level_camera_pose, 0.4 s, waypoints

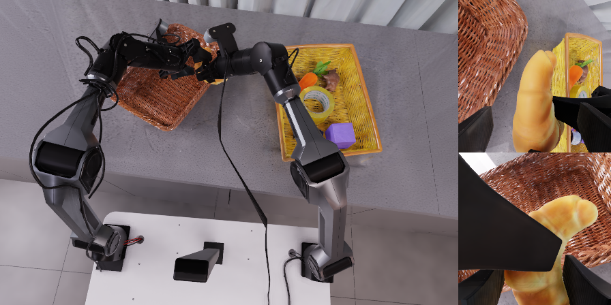R -53 619 445, -65 68 34, 69 35 63, 48. L -72 612 458, 70 63 33, 66 -75 4, 71. Camera 771, 1 95 32, 100 -1 0
R487655361435568534569535563048 L482653365570563533566425504071

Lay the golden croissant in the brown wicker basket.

R487655361435568533569535563042 L482653366569563535566425503000
